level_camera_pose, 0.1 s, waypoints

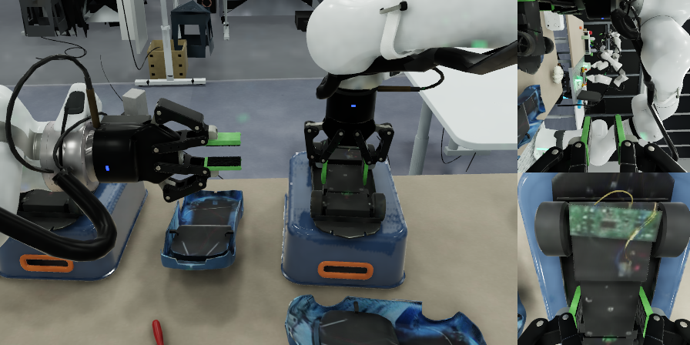R 143 452 733, 0 100 -1, 100 0 -7, 62. L -35 309 563, 100 0 3, 0 -100 0, 30. Camera 571, 0 52 86, 100 0 0
R536613433500600499600500493062 L491577391600500503500400500030

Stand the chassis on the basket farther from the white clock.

R536614433499600499600501493076 L491577391600500504500400500030
